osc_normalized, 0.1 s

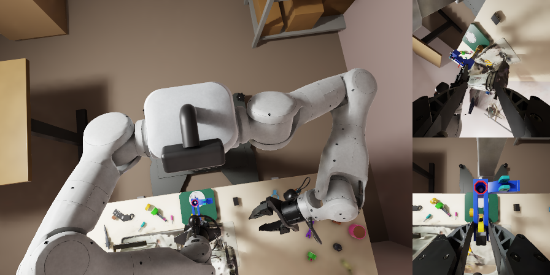R 271 -35 163, -25 0 -97, 0 100 0, 26. L 281 155 262, 25 -76 -60, 73 56 -40, 60. Camera 113 18 1047, -16 2 -99, 14 99 0

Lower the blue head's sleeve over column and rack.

[0.003, -0.001, -0.049, 0.000, 0.000, 0.000, 1.00, 0.000, 0.000, 0.000, 0.000, 0.000, 0.000, -0.45]
